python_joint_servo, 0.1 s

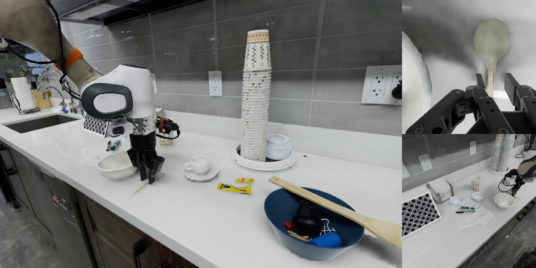R joints 25 13 -33 -136 21 147 150, 501 -62 22, 2 10 -99, 10 -99 -10, 30. Camera 146 -567 361, 75 58 -33, 59 -80 -6
arm.servo_j([0.436, 0.232, -0.576, -2.376, 0.373, 2.564, 2.612])
arm.gripper.move(0.030)

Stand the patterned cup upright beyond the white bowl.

arm.servo_j([0.465, 0.156, -0.591, -2.332, 0.249, 2.475, 2.621])
